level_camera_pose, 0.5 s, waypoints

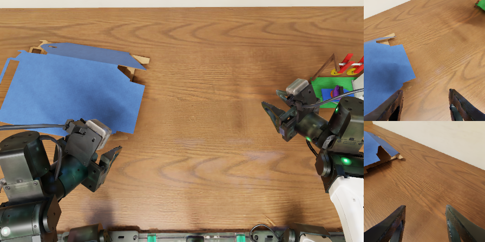R 217 673 280, -58 39 72, 77 -2 63, 43. L -155 613 156, 44 62 65, 83 -1 -56, 50. Camera 883, 0 95 32, 100 0 0
R554668320442539572577498563043 L461653289544562565583499444050

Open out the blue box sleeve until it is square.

R516683349420541544548501588044
